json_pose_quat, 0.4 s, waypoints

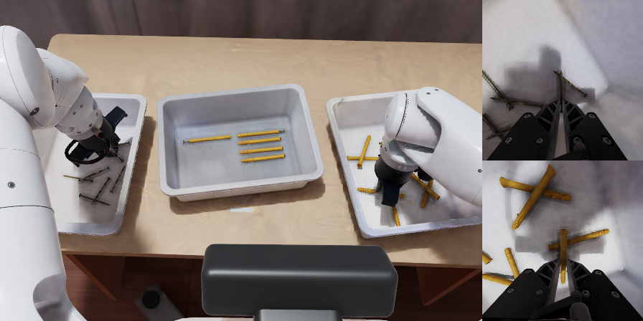R 407 -247 18, -1 1 -100, -97 24 1, 7. L 490 307 18, 13 -10 -99, 77 -62 17, 3. Camera -10 32 835, 51 1 -86, 1 -100 0
{"right": {"position": [0.407, -0.247, 0.018], "rotation": [0.004, 0.615, -0.789, -0.006], "gripper": 0.007}, "left": {"position": [0.490, 0.307, 0.018], "rotation": [0.075, 0.900, 0.429, 0.036], "gripper": 0.003}}

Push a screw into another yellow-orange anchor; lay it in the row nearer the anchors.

{"right": {"position": [0.410, -0.248, 0.059], "rotation": [0.001, 0.615, -0.789, 0.000], "gripper": 0.000}, "left": {"position": [0.491, 0.307, 0.058], "rotation": [0.075, 0.899, 0.429, 0.037], "gripper": 0.000}}
